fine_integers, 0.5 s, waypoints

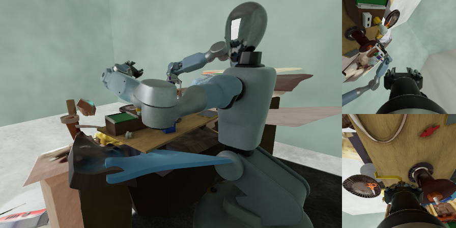R 633 -89 701, 5 49 -87, -99 16 3, 4. L 509 215 998, 51 -85 11, 62 46 64, 51. Camera -327 901 1052, 63 -72 -29, -75 -66 -1
63309,-8865,70107,-17514,20859,5022,427,50865,21523,99839,11131,9472,-2737,5059

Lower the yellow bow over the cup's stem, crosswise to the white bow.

62077,-3178,87662,-11575,20081,9341,0,50860,21516,99834,11135,9476,-2741,5070
